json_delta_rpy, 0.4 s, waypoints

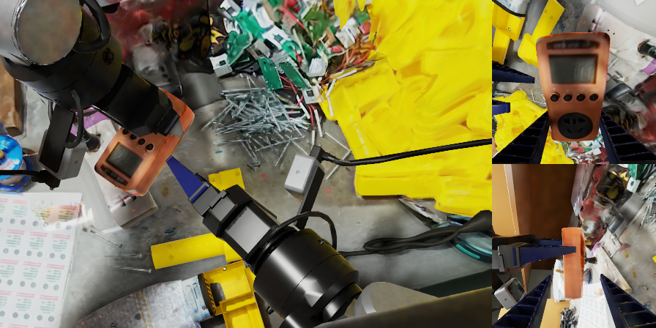R 372 60 157, 86 45 -23, -8 -34 -94, 67. L 443 84 152, -8 -29 -95, 74 63 -26, 61. Camera 144 41 843, 31 -7 -95, -22 -98 0

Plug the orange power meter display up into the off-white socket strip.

{"right": {"position": {"x": -8.6, "y": -66.3, "z": 9.7}, "rotation": {"roll": 0.1, "pitch": 0.1, "yaw": -0.2}, "grip": 0.66}, "left": {"position": {"x": -20.6, "y": 71.0, "z": -27.0}, "rotation": {"roll": 13.3, "pitch": -4.4, "yaw": -20.1}, "grip": 0.20}}
